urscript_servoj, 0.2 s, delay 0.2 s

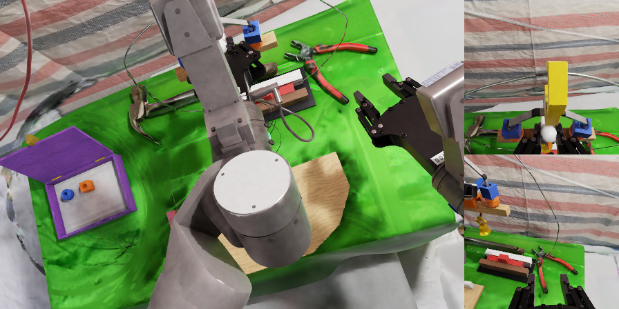R joints -21 44 -25 -105 35 2 -18, 403 -224 206, 86 21 -47, 23 -97 -2, 34. L joints -22 -5 57 -77 -44 22 63, 510 -56 262, 84 -1 -55, -1 -100 0, 18. Camera 278 -105 713, 21 16 -96, -29 -93 -22
servoj([-0.3661, 0.7755, -0.4444, -1.8375, 0.6040, 0.0400, -0.3184]) # right
rq_move(130) # right
servoj([-0.3817, -0.0849, 0.9900, -1.3526, -0.7746, 0.3920, 1.0920]) # left
rq_move(189) # left

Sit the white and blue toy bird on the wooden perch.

servoj([-0.3897, -0.0788, 1.0071, -1.3351, -0.7879, 0.3716, 1.0890]) # left
rq_move(255) # left
